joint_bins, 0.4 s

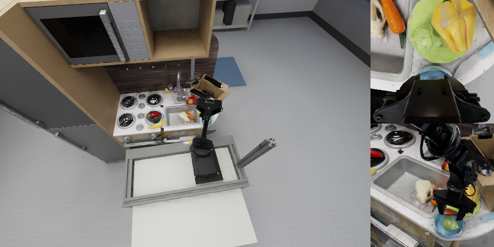R joints -19 9 40 3 40 -29, 238 -83 110, 0 0 -100, 13 -99 0, 34. Camera -272 124 926, 51 -6 -86, -14 -99 -1

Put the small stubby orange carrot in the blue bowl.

128 130 127 129 127 126 149
